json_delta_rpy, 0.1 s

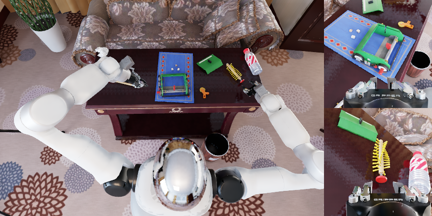R 636 -460 59, 81 11 -58, 46 -73 51, 46. L 517 164 171, 31 -49 -82, -85 -53 0, 23. Camera -84 43 1054, 46 2 -89, 6 -100 1

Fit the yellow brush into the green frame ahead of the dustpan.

{"right": {"position": {"x": 5.8, "y": 1.0, "z": -3.7}, "rotation": {"roll": 0.5, "pitch": -0.1, "yaw": 0.0}}}
